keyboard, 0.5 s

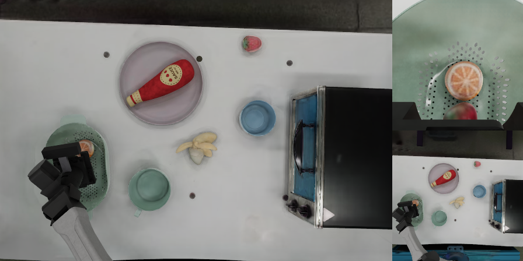R -321 1011 -110, -9 90 42, 99 2 16, 41. Camera 1046, 2 100 2, 100 -2 0

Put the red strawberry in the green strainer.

> s1 x41
